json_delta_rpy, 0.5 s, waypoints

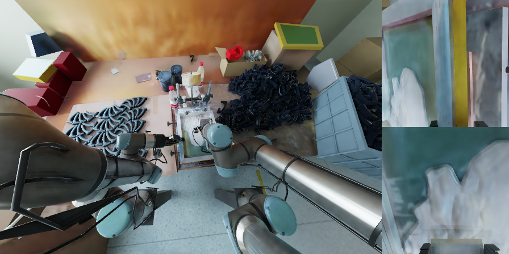R 406 -54 155, 53 5 -85, -10 100 0, 55. L 341 86 114, 22 -79 -57, -4 58 -81, 36. Camera 106 29 741, 46 -1 -89, -1 -100 0

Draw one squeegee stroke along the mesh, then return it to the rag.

{"right": {"position": {"x": -1.3, "y": -0.9, "z": -8.6}, "rotation": {"roll": 0.3, "pitch": 0.5, "yaw": -0.3}, "grip": 0.18}, "left": {"position": {"x": 0.1, "y": 0.8, "z": 1.0}, "rotation": {"roll": 0.1, "pitch": 0.1, "yaw": 0.0}, "grip": 0.41}}
